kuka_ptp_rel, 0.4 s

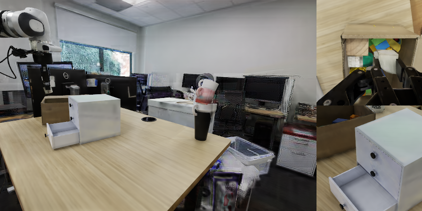R joints 10 -4 25 -121 1 121 56, 450 319 181, 6 4 -100, 35 93 5, 28. Camera 145 -593 277, 80 57 -21, 59 -81 5

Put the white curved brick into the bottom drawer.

PTP_REL {A1 -0.04, A2 0.06, A3 0.18, A4 -0.25, A5 -0.30, A6 0.35, A7 0.46}
GRIP(0.3)
